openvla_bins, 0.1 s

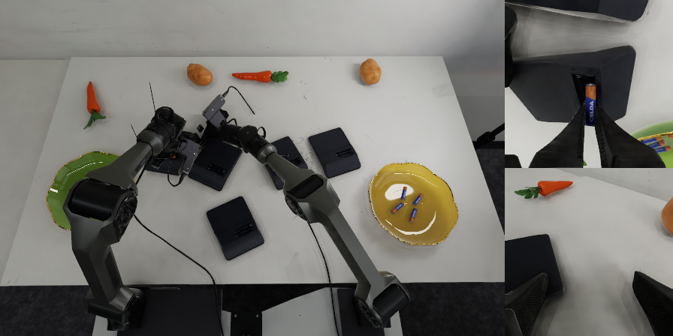R -179 -144 977, -77 -27 58, 54 -76 36, 93. L -262 -49 900, -31 25 92, -31 89 -34, 9. Camera 857, 0 -41 -91

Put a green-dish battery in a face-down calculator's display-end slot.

128 128 128 128 128 128 239 130 129 128 128 128 128 0
